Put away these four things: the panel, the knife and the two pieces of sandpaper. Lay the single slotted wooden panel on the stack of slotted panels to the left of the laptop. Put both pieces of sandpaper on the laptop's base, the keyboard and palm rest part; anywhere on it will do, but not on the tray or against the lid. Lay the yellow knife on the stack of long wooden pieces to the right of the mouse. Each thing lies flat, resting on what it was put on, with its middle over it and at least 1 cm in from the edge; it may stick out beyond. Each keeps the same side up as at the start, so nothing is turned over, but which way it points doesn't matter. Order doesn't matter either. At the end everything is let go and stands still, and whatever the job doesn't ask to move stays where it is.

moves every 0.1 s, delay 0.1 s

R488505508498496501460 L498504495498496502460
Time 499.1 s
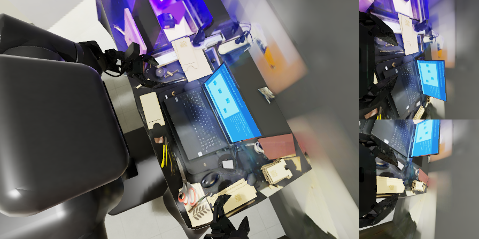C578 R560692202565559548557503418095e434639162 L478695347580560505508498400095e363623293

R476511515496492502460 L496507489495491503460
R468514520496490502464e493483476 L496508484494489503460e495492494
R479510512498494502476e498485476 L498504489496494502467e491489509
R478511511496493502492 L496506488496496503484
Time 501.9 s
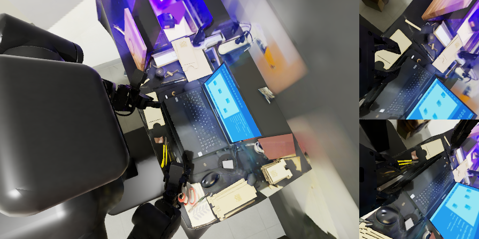C578 R495720242515584553597497478055e442632147 L467714318542587525581476446044e365623285

R476512514496492501500 L496508488495492504500
R469513521496490502500 L498509484494489504500e505506499
R482508513498494502500 L500505491497494502500e500504513
R483506515498494502500 L500505489496495502500
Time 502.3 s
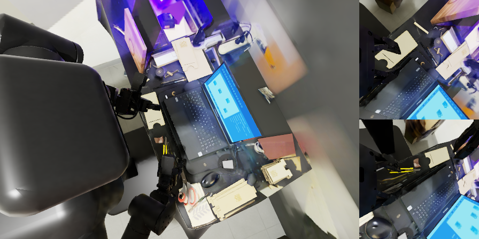C578 R486725247507587549599498488055e445635150 L466717314535591524588478457044e366624285

R477511516496492501500 L496507488495491503500
R470512523497490502500 L497508485494490503500e505505499
R482507515498494501500 L499506490496494502500e500504514
R496501507 L499508488496493503500
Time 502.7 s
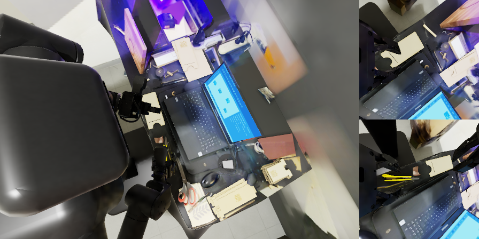C578 R477729253501589545600500499055e448638154 L464719310528593522593479469044e368626284

L495511481493487505500
L495513476491484505500e511508488
L495513477491484505500e510509495
L495513477491485505500
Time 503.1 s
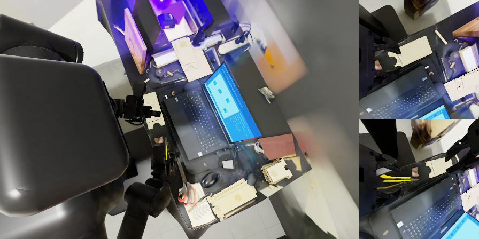C578 R477729253501589545600500499055e448639155 L461724302516597517598485491044e371629282

L496513477491484505500
L499508486495491503500e506509509
L499506488496493503500e505508510
L497507488495491504500
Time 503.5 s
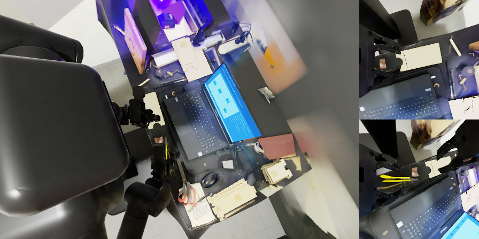C578 R477729253501589545600500499055e448639155 L459728296508599510599491509044e374632281

L498508485495491503500
L500505491497494501500e503506509
L499504492497496502500e502506515
L499504494498496502500
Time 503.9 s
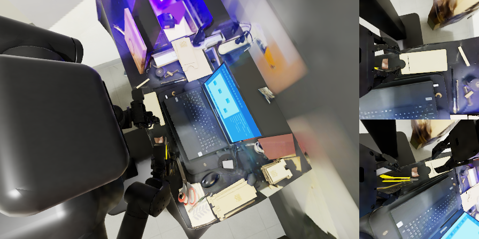C578 R477729253501589545600500499055e448639155 L458730292504600505598496520044e376633282

L500504493497496501500
L499504493497496502500e503505512
L499503495498495502500e503507517
L501503494498496501500
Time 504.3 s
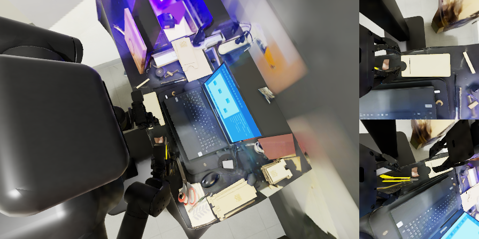C578 R477729253501589545600500499055e448639155 L457732290501600502596499527044e377635285

L500503493498497501500
L499502497e502503509
Le501503511
hold
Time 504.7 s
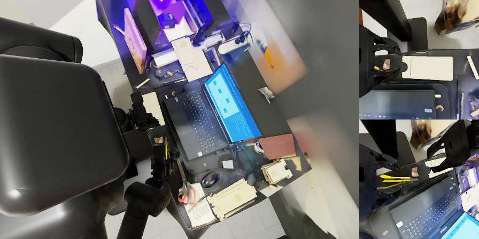C578 R477729253501589545600500499055e448639155 L457733288500600500596500530044e377636288

hold
hold
hold
R499509502500500500481 L498508500
R498518505500500500481 L494516500
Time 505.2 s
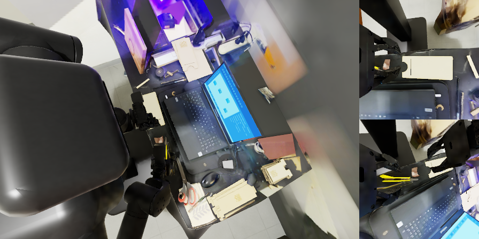C578 R478730253501589545600499499052e448640155 L457734288500600500596500529044e378637290

R497518504500500501484 L495516501e502504518
R498514504501500501493 L498513502e504506523
R500511502 L502508501
R502510500 L501505500
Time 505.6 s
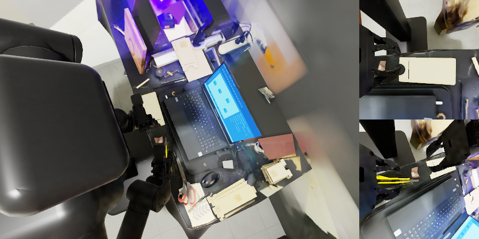C578 R476737255500589546600500499037e448641158 L455739288500600500596500529044e379638294

R502506500500500500464 L501502500500501500460e502502511
R502502500500500500464 L501501501500501500460e502502511
R502500501500501499472 L501500501500501499466
R501500500500501500477 L498501499500500500477
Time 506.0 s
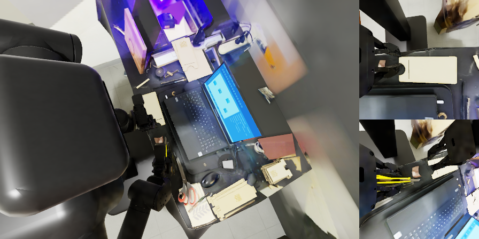C578 R477738255501589546600500499024e448641158 L456739288500600500596500529024e380639297

R499500500500500500477 L498501499500500500477
R500500499500500500477 L498501499500500501477
R502485497 L498489509
R504471496 L498477518
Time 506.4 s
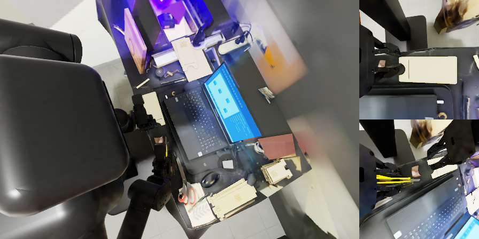C578 R477736254500589545600500498024e448641157 L455738288499600499596502528024e379639299

R511466493 L506471528
R515469489 L509472528e497497528
R512483490 L508483519e500498521
R506494496 L507492509
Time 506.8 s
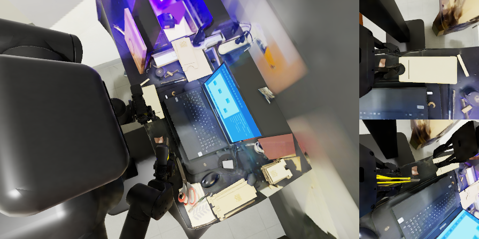C578 R481725252501589546600500498024e450639153 L456729298499600500596501529024e377637305

L503498500
L502498501
L502498501
L502498501
L502499501
hold
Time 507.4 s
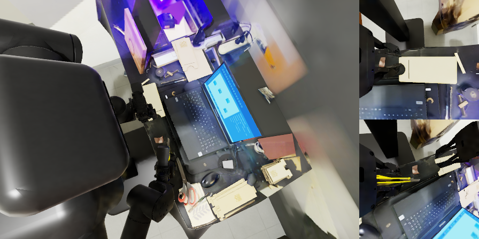C578 R481725251501589546600500498024e450638152 L457728298499600500596501529024e379638307

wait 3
R513498492500505500490 L510498510
R525497483500509500490 L520496519501499500490
R533496478499512499490 L527494527
R520497486500508500490 L518497517
R519497488500508500490 L518497518
